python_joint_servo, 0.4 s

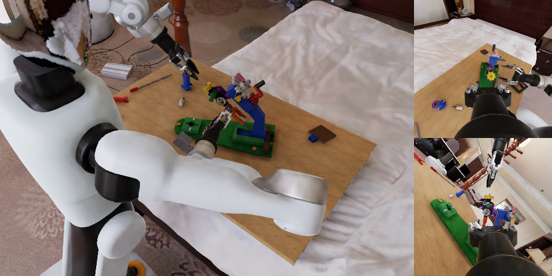R joints 11 38 -91 126 25 -24 62, 482 -45 264, 91 42 -5, 27 -48 84, 75. L joints -91 -48 127 -114 -119 22 12, 494 95 343, 38 -53 -76, -74 -66 8, 43. Camera -198 -616 1003, 52 49 -70, 69 -72 0
right.servo_j([0.195, 0.662, -1.594, 2.196, 0.443, -0.423, 1.082])
right.gripper.move(0.075)
left.servo_j([-1.591, -0.840, 2.215, -1.987, -2.072, 0.381, 0.204])
left.gripper.move(0.043)

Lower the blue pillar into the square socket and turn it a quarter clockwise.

right.servo_j([0.361, 0.465, -1.815, 2.206, 0.044, -0.358, 0.932])
right.gripper.move(0.101)
left.servo_j([-1.637, -0.874, 2.275, -1.980, -1.784, 0.360, 0.238])
left.gripper.move(0.042)
